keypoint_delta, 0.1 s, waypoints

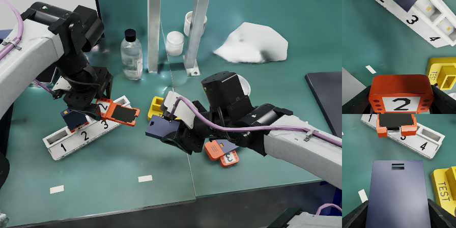R 42 558 288, -69 69 22, 31 2 95, 53. L -127 545 337, 25 97 -7, 26 1 97, 53. Camera 707, 7 86 51, 100 -8 0

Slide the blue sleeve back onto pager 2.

R492488503503489544476486466 L501495499489500462511501541
